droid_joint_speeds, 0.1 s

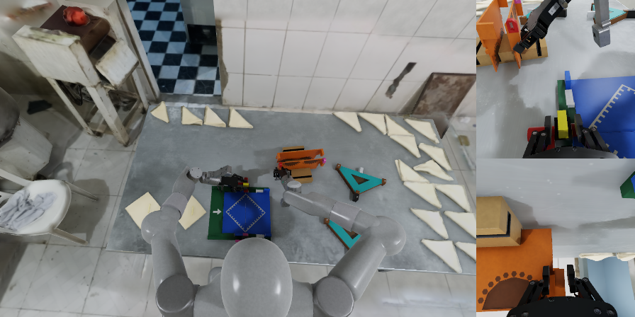R joints 84 47 -106 -97 -67 -10 44, 584 -175 81, 74 7 -66, -10 100 -1, 23. L joints -67 20 99 -35 -70 -21 -68, 516 9 53, -3 -94 -35, -100 3 -1, 31. Camera 14 45 1227, 49 -1 -87, -1 -100 0

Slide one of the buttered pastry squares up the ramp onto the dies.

[0.10, 0.20, 0.03, -0.36, 0.07, -0.04, 0.18, 0.66, -0.09, 0.23, 0.00, -0.19, -0.02, 0.04, -0.07, 0.54]
